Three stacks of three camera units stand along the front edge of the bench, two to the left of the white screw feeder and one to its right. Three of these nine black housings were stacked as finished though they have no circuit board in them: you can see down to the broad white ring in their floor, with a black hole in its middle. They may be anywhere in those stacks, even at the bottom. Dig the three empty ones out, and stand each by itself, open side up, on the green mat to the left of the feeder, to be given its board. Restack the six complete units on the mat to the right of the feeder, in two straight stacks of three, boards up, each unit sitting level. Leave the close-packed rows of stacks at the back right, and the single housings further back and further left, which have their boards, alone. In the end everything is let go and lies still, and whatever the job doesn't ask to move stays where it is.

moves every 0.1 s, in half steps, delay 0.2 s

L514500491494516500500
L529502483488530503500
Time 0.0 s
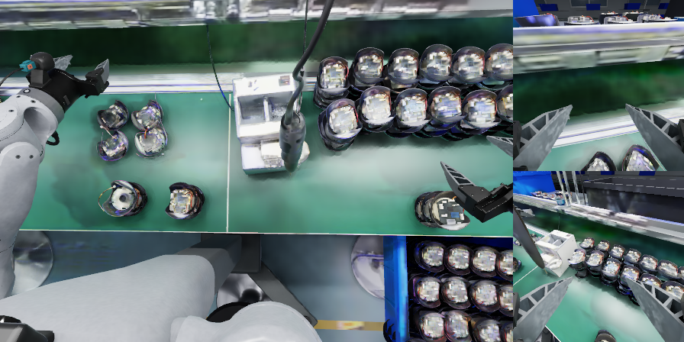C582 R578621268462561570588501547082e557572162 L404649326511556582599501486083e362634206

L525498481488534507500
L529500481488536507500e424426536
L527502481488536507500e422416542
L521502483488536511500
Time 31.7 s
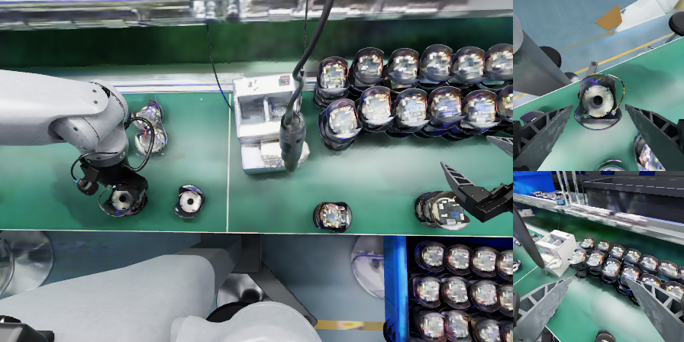C582 R578621268462561570588501547082e557572162 L416669255479587455409500542082e370563270

L502502500500500500460
L500502500500500500460
L500502500500500500460
L500502500500500500460
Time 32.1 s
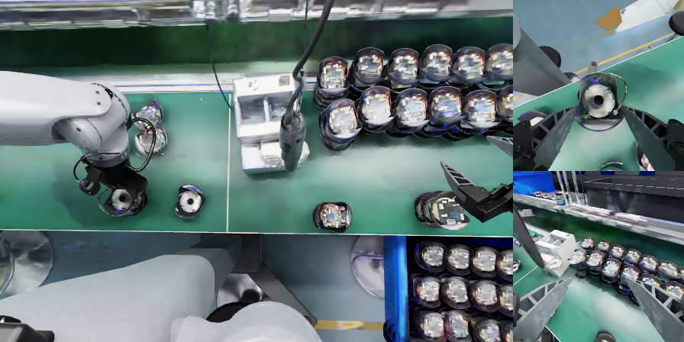C582 R578621268462561570588501547082e557572162 L416669255479587455409500542066e371564270

L500490500
L500480500
L500470500e490488492
L500466500e488486491
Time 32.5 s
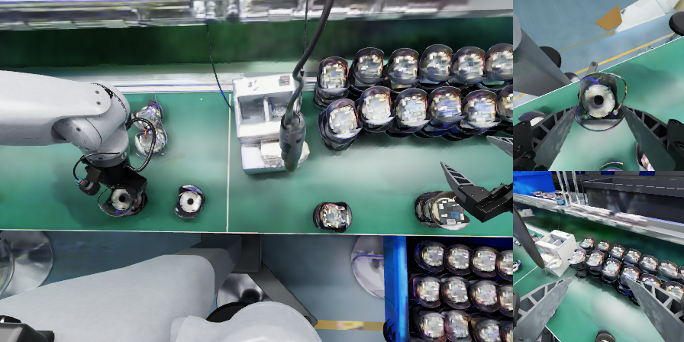C582 R578621268462561570588501547082e557572162 L416668254479587455409500542066e370563269

L502478500
L502490502
hold
hold
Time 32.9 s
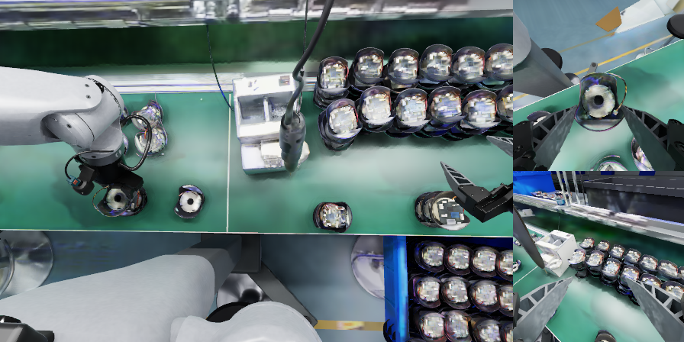C582 R578621268462561570588501547082e557572162 L416664254479587455409500542066e368561268

L474498501500490500490
L448498500500480500490
L430500501500472500490
L428498499500472500490
L432498501500474500490
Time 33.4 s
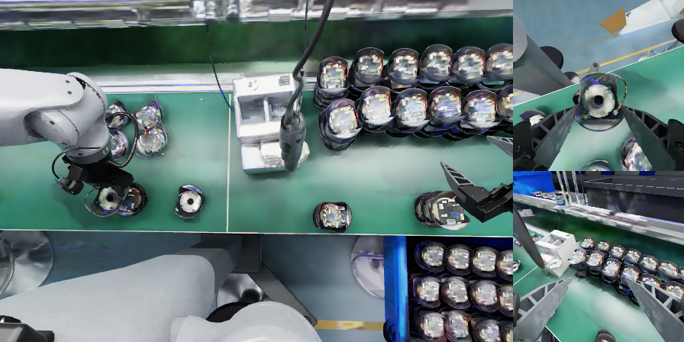C582 R578621268462561570588501547082e557572162 L406664255486587452404500529066e359561261

L434506501500474500490
L432514501500472500490
L442514501500474500490
L452530502500474500490
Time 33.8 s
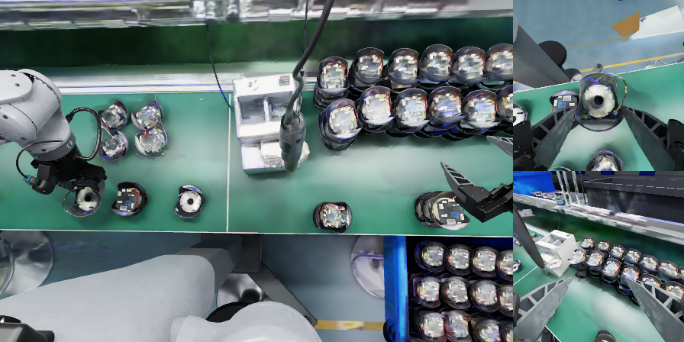C582 R578621268462561570588501547082e557572162 L393666255494587450401500512066e348563250

L458544504500474500490
L472536497498482500490
L484534497498488500490
L490536498500490500490
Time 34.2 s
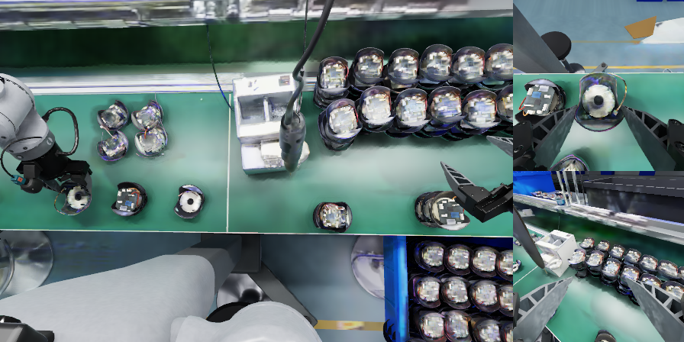C582 R578621268462561570588501547082e557572162 L386672255501587450400500498066e343567244

L488536497500490500490
L492528498
L496524500
L498520500
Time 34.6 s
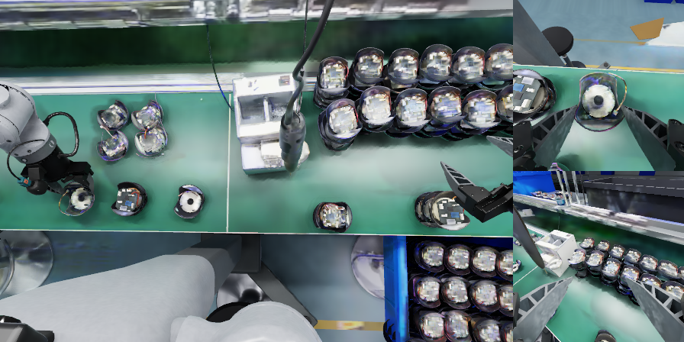C582 R578621268462561570588501547082e557572162 L384678255504587451400500493066e342570244

L498516500
L498510500
L500512500
L500514500
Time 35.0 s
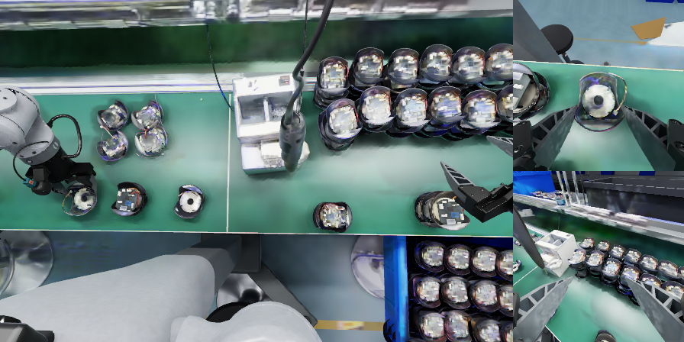C582 R578621268462561570588501547082e557572162 L384681255504587450400500493066e343572245

L500514500
L500508502500500500518
L500504502500500500518
L500502502500500500515
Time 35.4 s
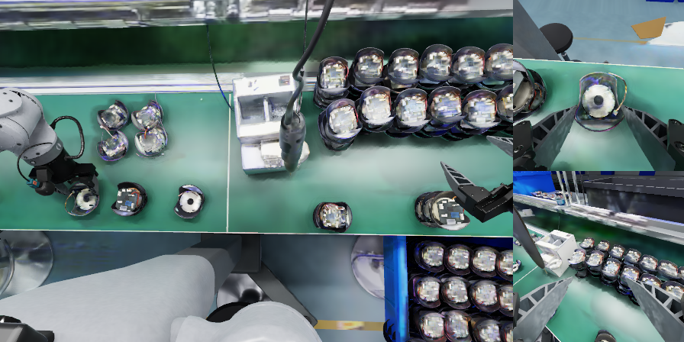C582 R578621268462561570588501547082e557572162 L384684255504587450400500493074e343573246

hold
hold
hold
hold
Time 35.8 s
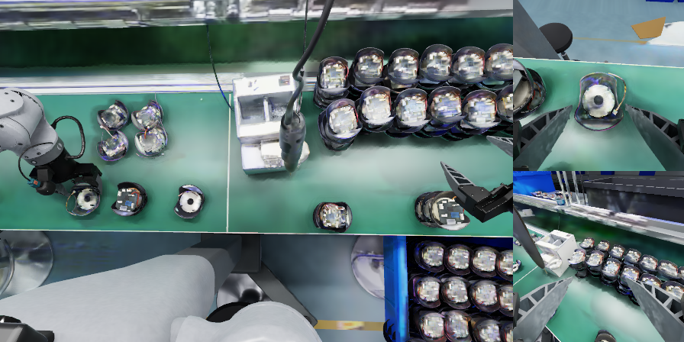C582 R578621268462561570588501547082e557572162 L384684255504587450400500493082e343572246

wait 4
L500486500
L500472500
L502456500
L502446500
L520440499500504500500
L536440496500510500500
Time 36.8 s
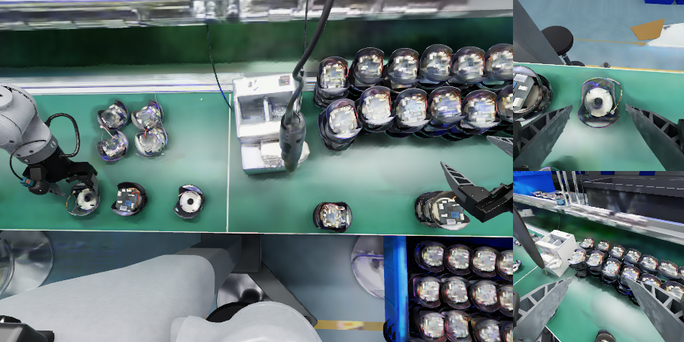C582 R578621268462561570588501547082e557572162 L385675255503586450400500493082e343569245

L556462493502516500500
L566484493502516500500
L566492489500514500500
L561496487498512500500
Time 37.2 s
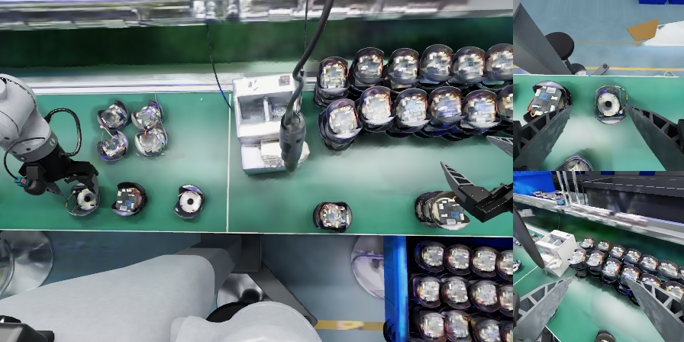C582 R578621268462561570588501547082e557572162 L394668254500587450400500501082e346565248

L559500487498512500500
L551502488500512500500
L541500488500510500500e525510527
L526500493e513510515
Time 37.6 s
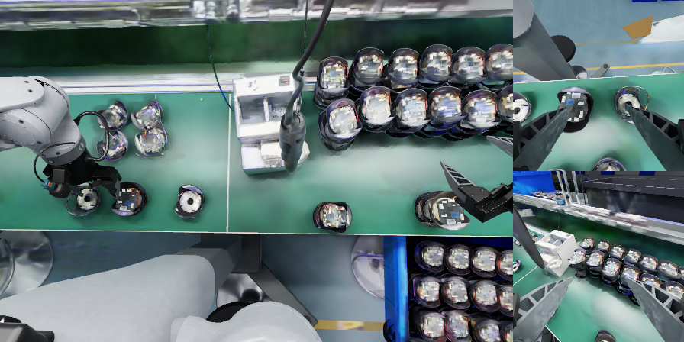C582 R578621268462561570588501547082e557572162 L405668252495587451400500509082e352564256

L520500493
L520500495
L520500495500502500500
L518500495
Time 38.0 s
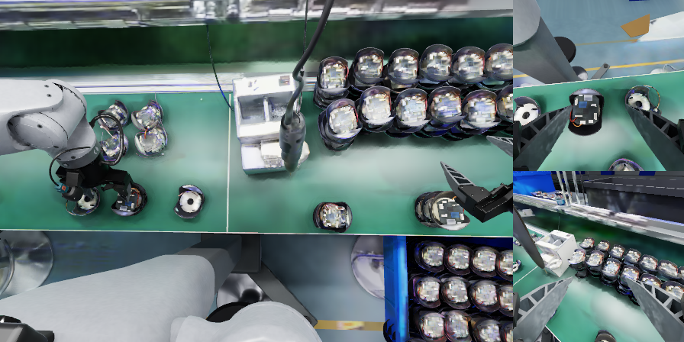C582 R578621268462561570588501547082e557572162 L411668251494587451401500511082e356565260

L516500495498502500500
L516500495
L516500497500502500500
L512500497
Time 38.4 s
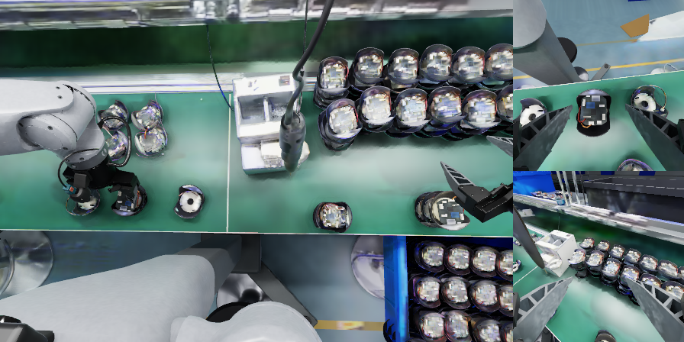C582 R578621268462561570588501547082e557572162 L414668251493587450401500513082e359566262

L506500498
L502500496
hold
hold
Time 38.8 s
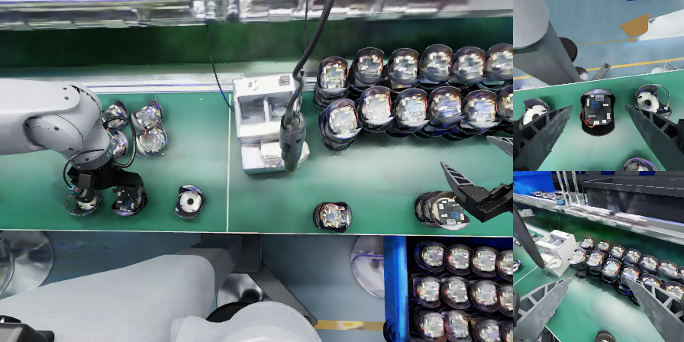C582 R578621268462561570588501547082e557572162 L415668251493587451401500513082e360567264

L502518496
L502536496
L500540496
L498536498
L498530500
L498524500
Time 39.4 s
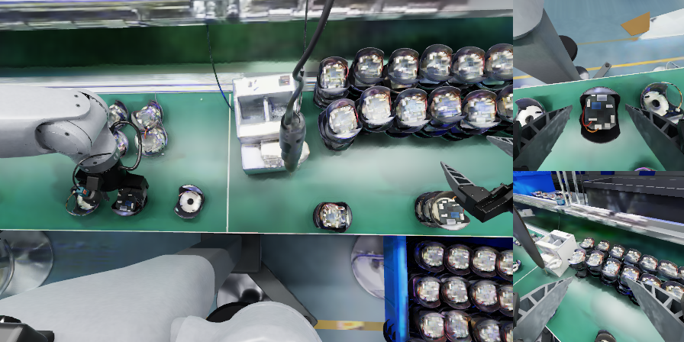C582 R578621268462561570588501547082e557572162 L415675250494587451401500513082e361570265

L498512500500502500460
L498504500500502500460
L498502500500500500460
L498502500500500500460
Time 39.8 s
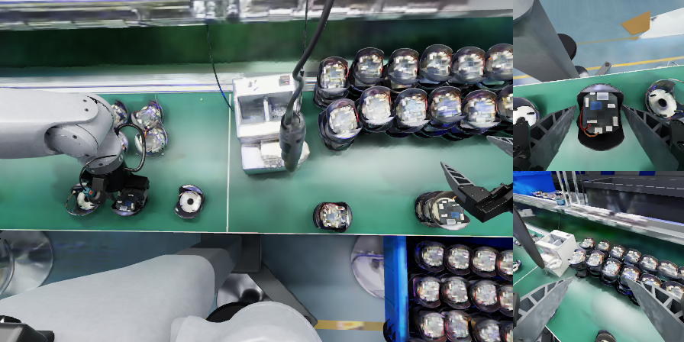C582 R578621268462561570588501547082e557572162 L415678250493587450401500514065e362572266

L498502502500500500460
L498500502500500500460
L498490500
L498478500
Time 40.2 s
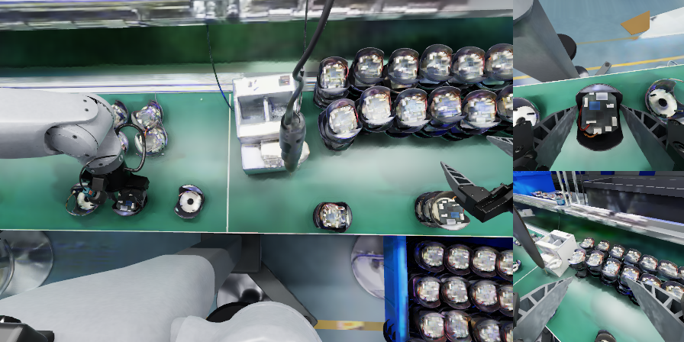C582 R578621268462561570588501547082e557572162 L415678250493587450401501514065e362572265

L500468502
L500466502
L502478502
L502492502
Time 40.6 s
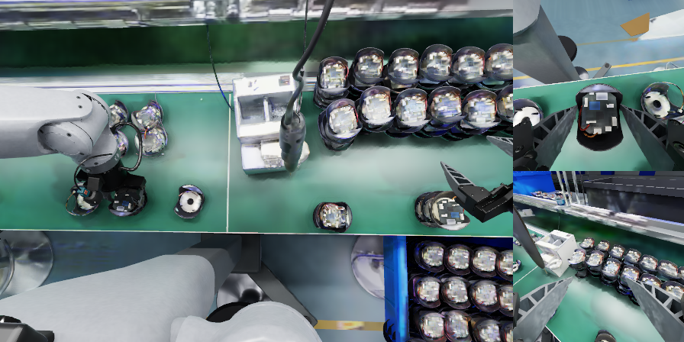C582 R578621268462561570588501547082e557572162 L415673250493586450401500513065e361569265

hold
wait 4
L526494497500488500490
L552492494500474500490
L568494495500468500490
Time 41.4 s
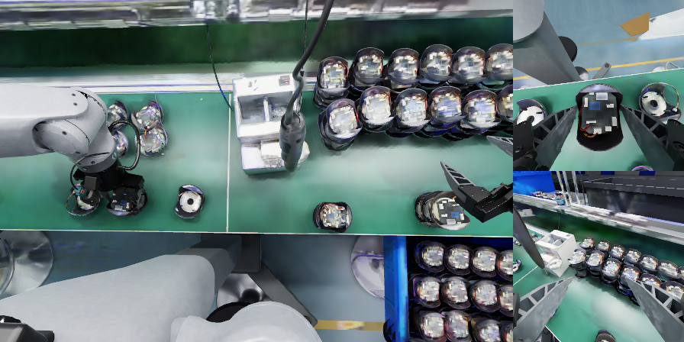C582 R578621268462561570588501547082e557572162 L417672250495586450400500510065e361569265

L572496493500466500490
L548498494500478500490
L548496494500478500490
L566494491500470500490
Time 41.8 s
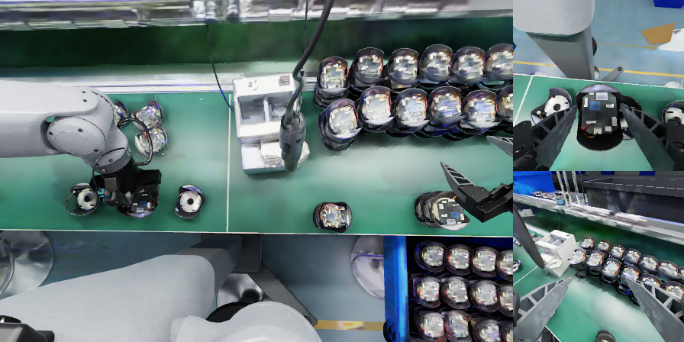C582 R578621268462561570588501547082e557572162 L429671249506587451401500488065e364569267

L550496492500480498490
L548496492498478498490e506520506
L564496491498468500490e508524508
L550496492500478498490
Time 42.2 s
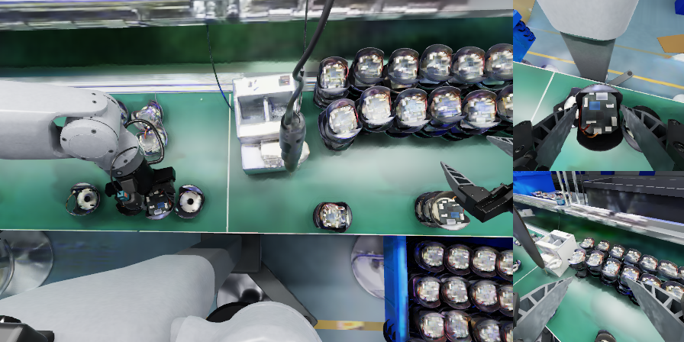C582 R578621268462561570588501547082e557572162 L442670248516587453406499466065e367571269

L550496490500480498490
L564496491500468500490
L550496490500478500490
L550496490498480500490
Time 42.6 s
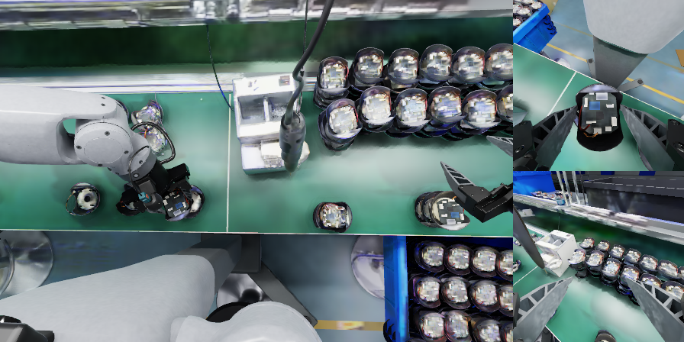C582 R578621268462561570588501547082e557572162 L452669247525587457413500450065e369574270

L564494493498470500490
L548496492500478498490
L548496490500478498490
L564494491500468500490
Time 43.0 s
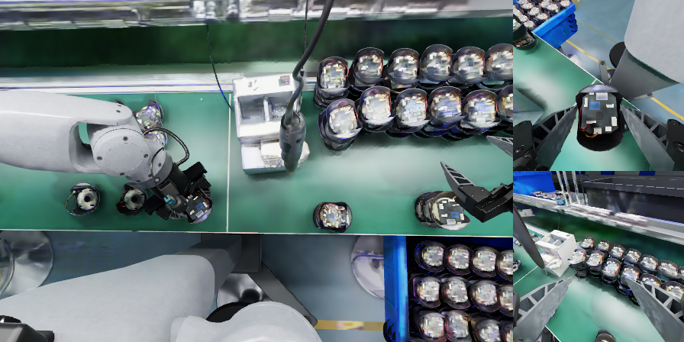C582 R578621268462561570588501547082e557572162 L462668246532587462423500437065e373577272

L550494490500480498490
L549496486498480498490e518542503
L564496491498468500490e526554503
L551494486498478498490
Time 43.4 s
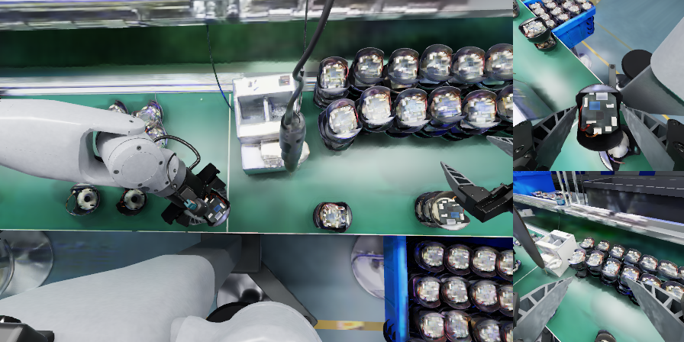C582 R578621268462561570588501547082e557572162 L472667246538587469437500423065e376583273

L551494488500480498490
L564494491500470500490
L551494488498480498490
L551494488498478498490
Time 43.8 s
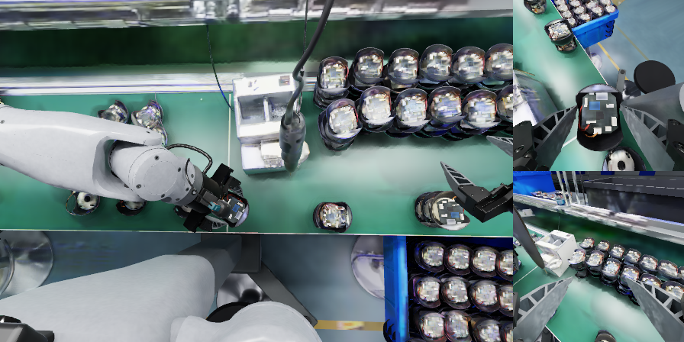C582 R578621268462561570588501547082e557572162 L484666245544587478454501411065e381592273

L564496495500468500490e548550496
L551494484496478498490e544526502
L550496492500478500490
L562496499500468500490
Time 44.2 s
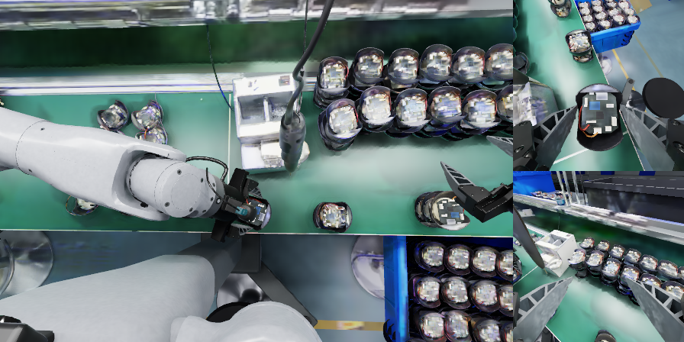C582 R578621268462561570588501547082e557572162 L495665243548587486472500404065e391602272

L551494486498480498490
L552496490500488500490e556500505
L564496495500488500490e568498505
L562494497502490500490
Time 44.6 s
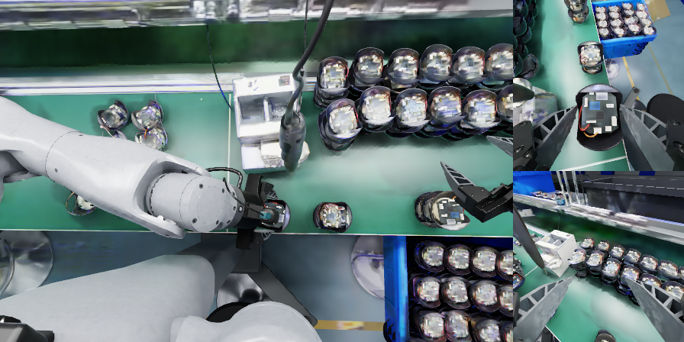C582 R578621268462561570588501547082e557572162 L505664242549587492486499401065e400606272

L562494497
L570494495e572472505
L560494497e565456509
L558496505
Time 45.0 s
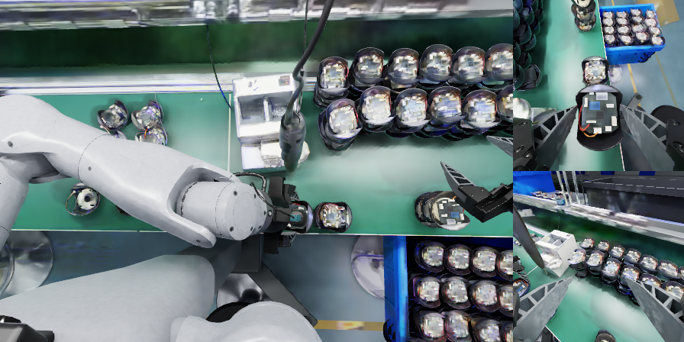C582 R578621268462561570588501547082e557572162 L518662241550586494491498400065e412605271

L560498503
L546498500e548464500
L538498500e540456502
L534504506
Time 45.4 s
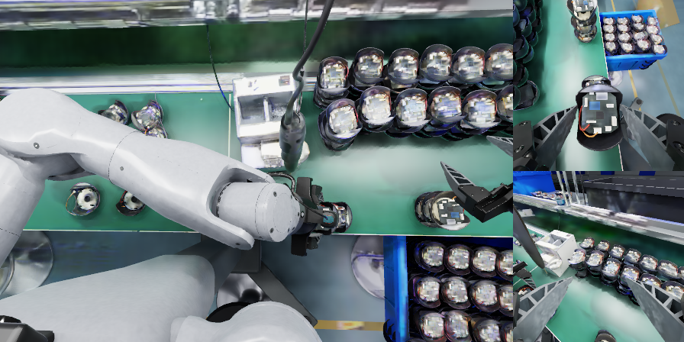C582 R578621268462561570588501547082e557572162 L530661240550586494491499400065e425599271

L534504504
L520502503e524468499
L512508501e520464501
L508514506
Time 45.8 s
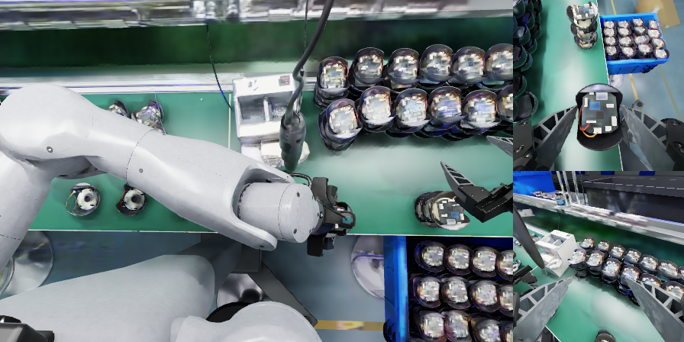C582 R578621268462561570588501547082e557572162 L535662240550586494491498400065e430594271

L508516504
L510514502
L506516500e510490498
L502516500e508490500
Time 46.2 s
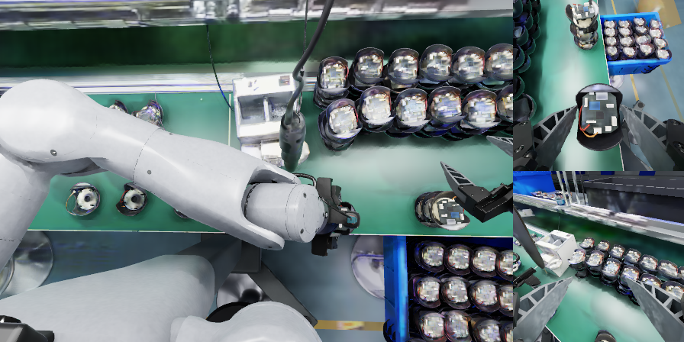C582 R578621268462561570588501547082e557572162 L537664241550587495491500400065e433591270

L498516504
L500510504500500500519
L500504500500500500519
L500502502500500500516
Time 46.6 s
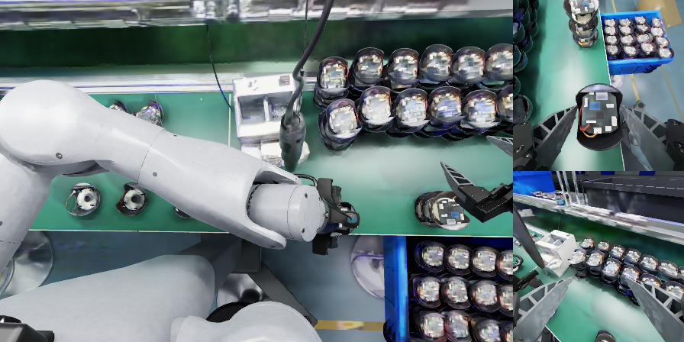C582 R578621268462561570588501547082e557572162 L537667241550587495490500400066e434590270

hold
hold
hold
hold
